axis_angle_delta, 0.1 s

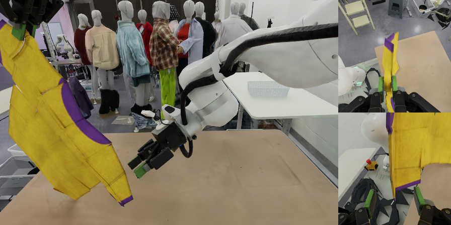R 264 70 218, -54 76 -37, 83 44 -33, 61. L 286 257 569, 15 60 -79, 96 -29 -4, 12. Camera -129 -52 567, 91 4 -42, 2 -100 -6

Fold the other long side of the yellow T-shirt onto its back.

right position: -0.5 0.5 -0.3; gripper: 5.4
left position: 0.0 0.0 0.0; gripper: 0.0
